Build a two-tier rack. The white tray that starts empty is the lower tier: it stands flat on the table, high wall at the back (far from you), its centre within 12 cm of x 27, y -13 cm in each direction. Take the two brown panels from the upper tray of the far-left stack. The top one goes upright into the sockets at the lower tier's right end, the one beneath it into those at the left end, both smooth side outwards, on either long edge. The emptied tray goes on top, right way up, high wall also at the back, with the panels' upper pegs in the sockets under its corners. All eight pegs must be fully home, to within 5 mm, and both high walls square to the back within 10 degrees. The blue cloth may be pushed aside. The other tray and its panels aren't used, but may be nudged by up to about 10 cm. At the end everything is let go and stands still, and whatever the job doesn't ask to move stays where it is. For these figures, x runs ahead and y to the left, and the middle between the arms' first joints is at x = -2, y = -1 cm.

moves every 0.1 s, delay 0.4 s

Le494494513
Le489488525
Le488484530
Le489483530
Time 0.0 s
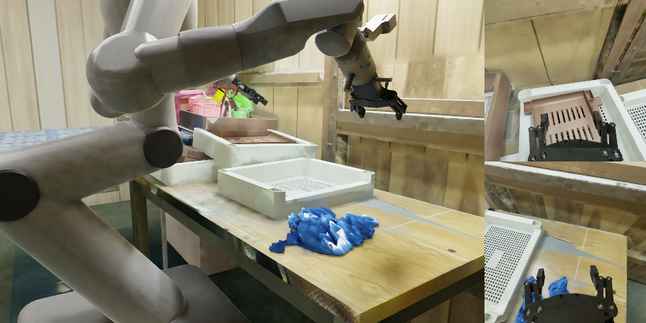C512 R573515455551557564578500438071e461493404 L518516608576557532537502407071e397508569

Le491481530
Le492479530
L499500503e492475534
L498501504e492471535
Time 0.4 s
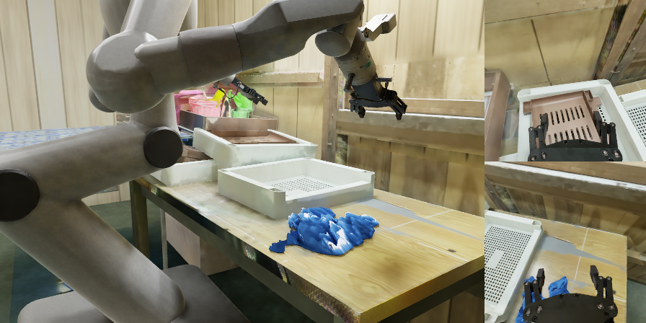C512 R573515455551557564578500438071e461493404 L518516608576557531538501407071e394504577

L497502503e493468536
L496503503e495466536
L496503504e496463536
L496503504e499462535
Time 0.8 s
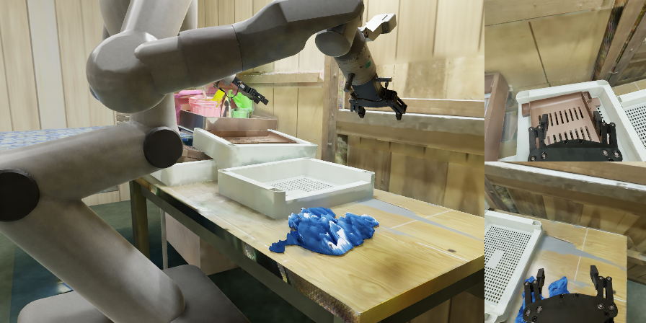C512 R573515455551557564578500438071e461493404 L519516607577556531536501407071e391497587

L495503505e500460533
L495504505e500469524
L495504506
L496503504
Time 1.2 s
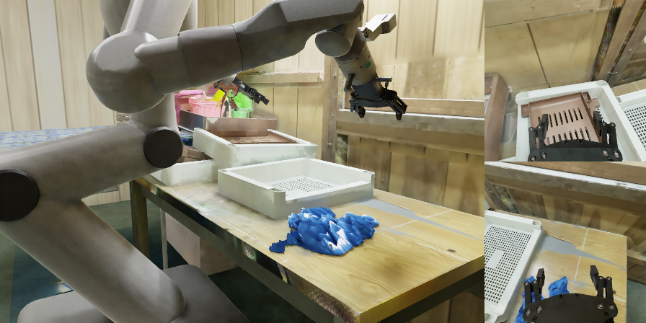C512 R573515455551557564578500438071e461493404 L519515607577556530536501407071e390488597

L496502503
L498501502
hold
hold
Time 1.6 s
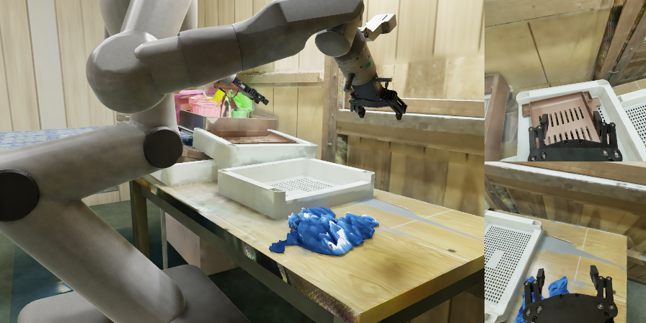C512 R573515455551557564578500438071e461493404 L519516607576557531536502407071e391481603

hold
hold
hold
R496508512496503505485 L501508494498498504460
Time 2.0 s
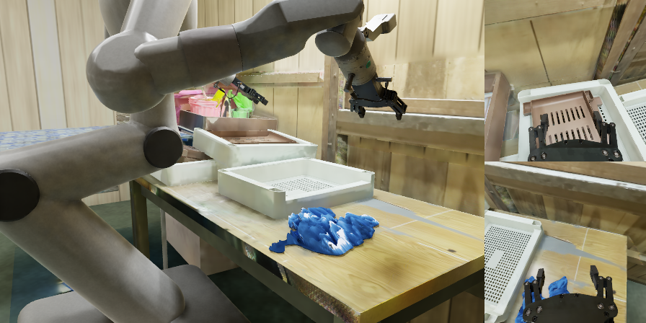C512 R573515455551557564578500438071e461493404 L518516608576557531537502407071e391479604

R492517523491506509485 L502515488497496509460
R493510522494502506490 L504510488497498506472
R493509523495502506500 L505508489497498505490
R492515525491506509500 L502515488496496509500
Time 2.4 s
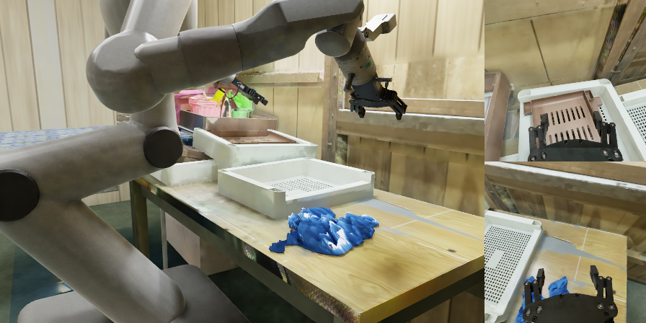C512 R573516455551559562577501436069e461493404 L518517608575558532538502408065e391479604

R493508523494503506500 L504510488497498505500
R495508524495502505500 L505509490497498505500
R492517524491505509500 L503514489497496509500
R494508522495502506500 L504508489497498505500
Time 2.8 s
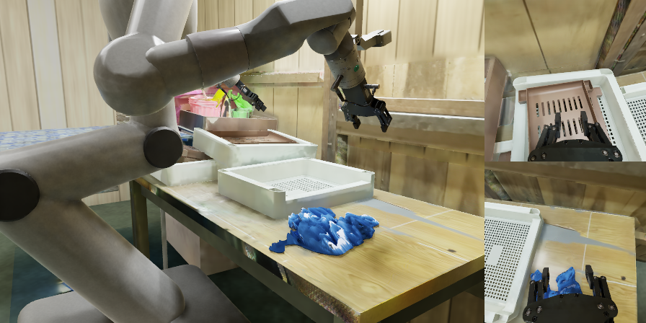C512 R570523463547572551571503430057e465495405 L518523604566568533543503410031e398486602

R494508508494501504500e524471472 L504502494
R490516513491503508500e536471479 L502508493498498505500
R489520523489505510500 L502515488497496509500
R493515517491504508500e542483498 L505510488497498505500
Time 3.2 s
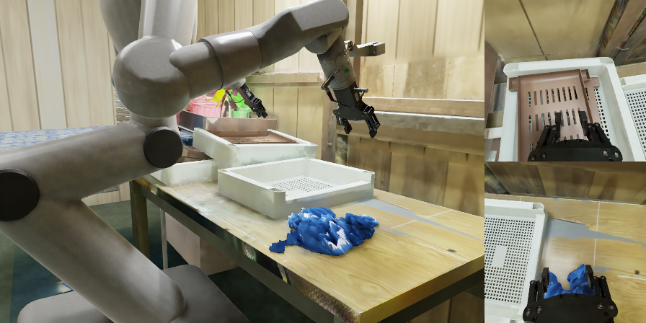C512 R569527472544578544567504426057e472494406 L519527599557575533546503411030e407492598

R492520519491504508500e538494508 L504509490497498505500
R493523522491504507500 L502511490497497507500e525463536
R494520523494503506500 L504509492498498507500
R493521524496502505500e520508519 L502508500501498507500
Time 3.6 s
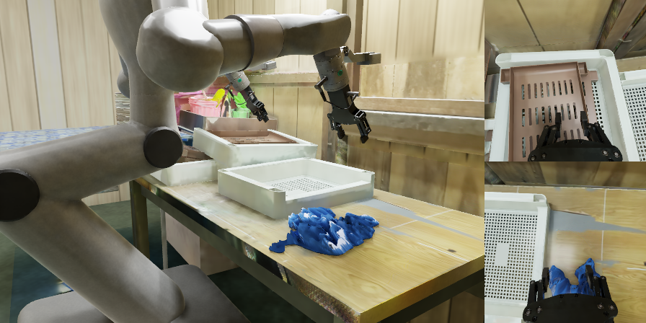C512 R565531478538586535563504423057e484486400 L520531596550580532549504413030e413494597

R493525521496502504500e519502515 L504509494499498507500
R494525517496502504500 L503508495500498506500
R496515511498501502500 L504503498500499503500e519479508
R496512510499501502500e512496504 L503503496500499503500
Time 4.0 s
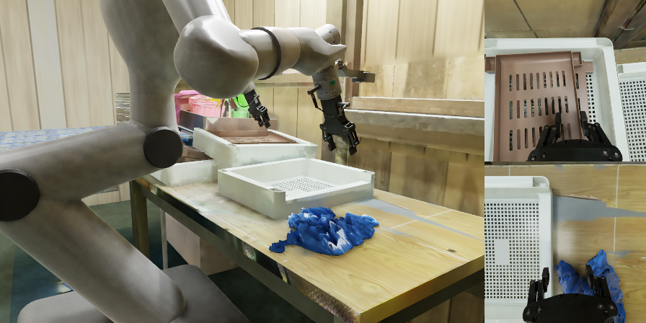C512 R562541487530592523558501419057e495489406 L520536591541587529552504415030e422484606

R496513509e515492503 L503504496499499503500
R498512507498501501500 L502505494499499503500
R498511506498501502500 L501505496499499503500e512488502
R498509506e512494503 L502503497
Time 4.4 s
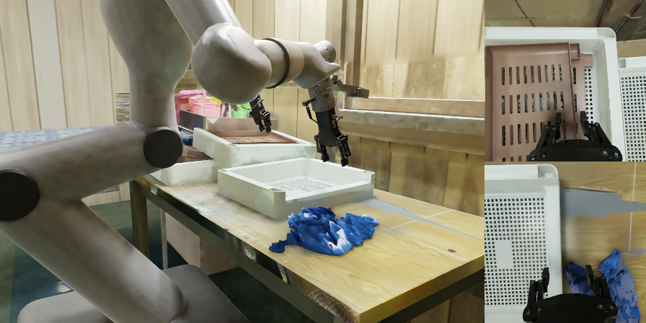C512 R559549493526595519556501417057e500491412 L521540589533590529554507416030e431474610

R498507504e515488499 L503501498500500501500
R500505501498500500500 L501502497e509489502
R499505502 L501502498499499501500e510485503
R499505504e510494502 L502501500
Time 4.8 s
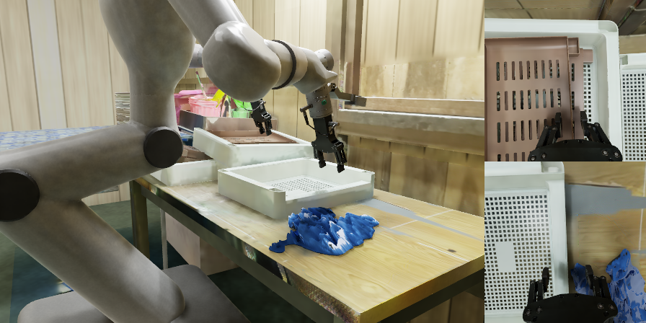C512 R558553496524595517555501417057e504490414 L521542587528592528556508417030e436470611

R499506503499501501500e511491501 L502501498500500501500
R501504501 L501502497
R501502500 L501501498e506491501
Le505491501
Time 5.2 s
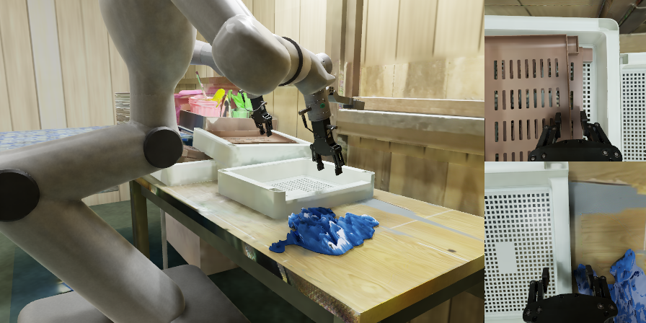C512 R557555497524596516555500417057e507487414 L521543587527592527556508418030e439467611

L502498500
hold
hold
hold
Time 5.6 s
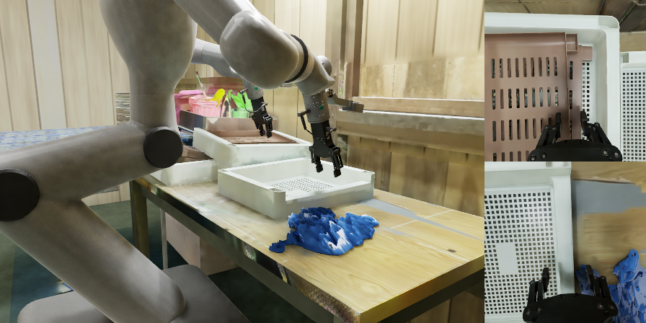C512 R557557498523596515555500416057e510486415 L521543586525593527557509418030e440465611

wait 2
R500509500496500506500 L499508501
R500518500493500511500 L497515502499500501500
R502520502492500513500 L495519502
R502520502492500513500e525493528 L496518502
R503519502494500509500e523490521 L496516501e503496500
R505518500495500505500 L496515501e504494501
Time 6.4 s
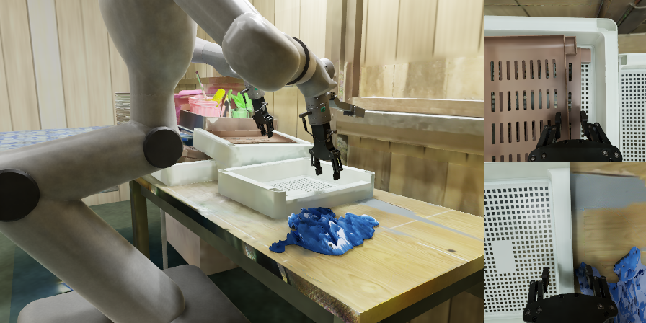C512 R556560497517598511554500416057e512486418 L522545586526593527556508418030e441465611

R500520501498500503500 L498512503
R499520502 L498512503
R498512500500500501460e506494501 L498508502501500500470
R497504500500499501460e507492498 L498504500500500501470
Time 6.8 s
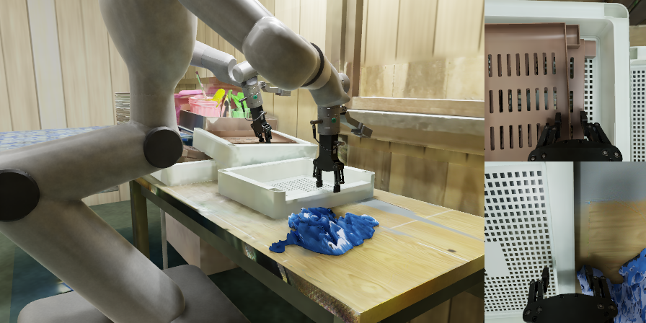C512 R557568498502600500554499416057e519486428 L520552586525593526556508418030e441466611

R503499498500499499460 L499501500500500501482
R501499500500500500470 L499501500
R500500499500500500470
R500500500500500500470
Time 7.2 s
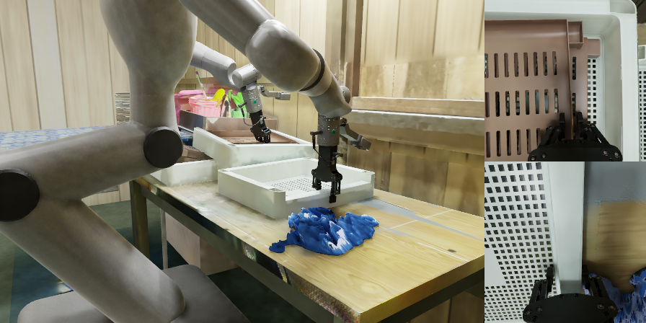C512 R556575498499600500554500416038e520486431 L520555587525593527556508418011e441466611

R507499487500501500490 L500491500498500499499
R513499473500502500490 L501481501496500497499
R512499475 L502482502497500497499
R511500476500503500490e505485485 L504480503498500497499
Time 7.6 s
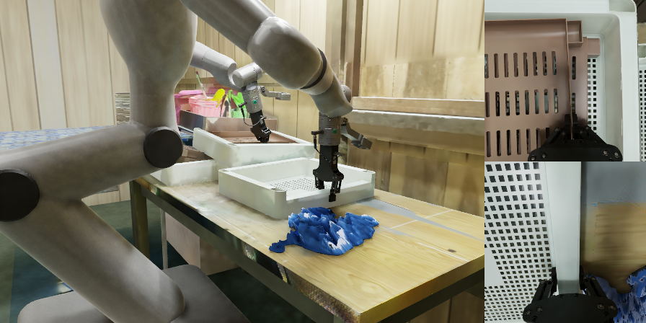C512 R557574498500600500555500416031e520485430 L520555587525593527556509418003e441465611

R514500472500503500490e506482483 L504476501496500497499e493485507
R514499474 L505479503497500497499e494487506
R511497474500503500490 L504478503498500497499
R511496470500505500490 L502476500495500496499
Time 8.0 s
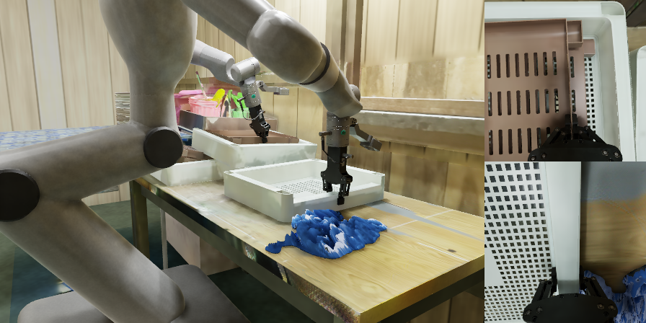C512 R560574490500600500553500415031e520482426 L520550587527594523556504417002e438463613

R509497475499504500490 L504479502497500496499
R491486488500509500490e498484482 L502479502496500496499
R477474492501516500490e494479474 L501474498493501495499
R475474491500517500490 L502469500492500493499
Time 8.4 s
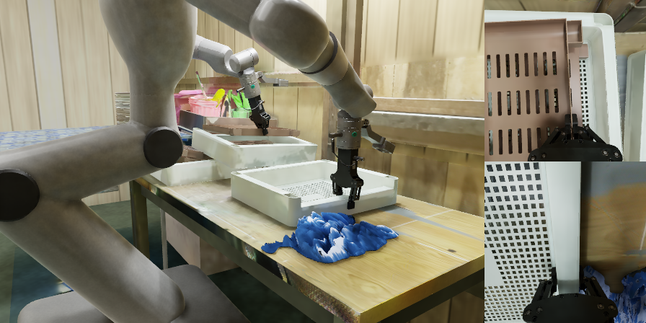C512 R565574479500600500549500413031e521477420 L521542587530594517556497417002e435459615

R475481495500517500490 L501468499492499493499
R476485497500517500490 L500469498492500493499
R476486497501517500490 L500469497491500493499e475499503
R476489498501517500490 L499469498491500493499e475501502
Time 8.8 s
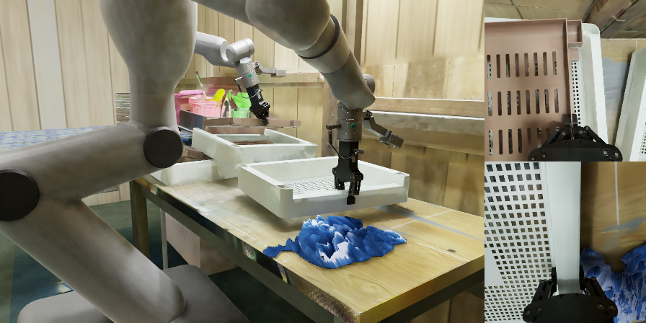C512 R561567473500600499532499405031e520471412 L521533586536593509555486418002e429456617

R476492499500517500490 L498471497491500493499
R476495502500517500490 L498471497491499493499
R476496504500517500490 L499471497491499493499
R476497506500517501490 L500482500495500496499
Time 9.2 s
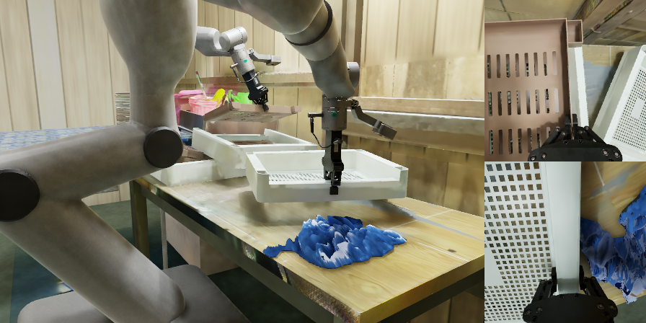C512 R552561471500600500506500400031e516466405 L521521585544590497553471421002e420453619

R476498507501518501490 L499496500
R477498510501518500490
R476499512501517501490
R475500517501517501490
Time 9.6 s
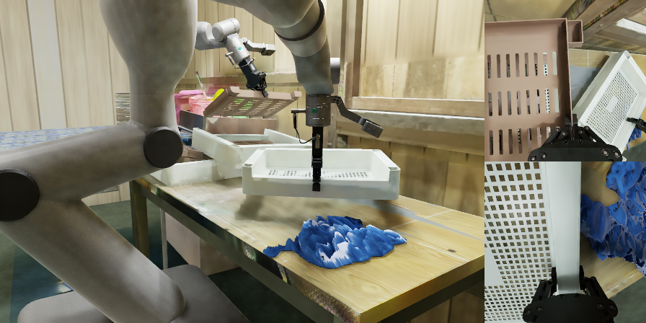C512 R543559471500600499479499402031e514465402 L520510583552584486550456425002e411454619

R475500519501517500490
R475500523501517500490
R474500525501517501490e493528514
R473502529501517501490e497527519
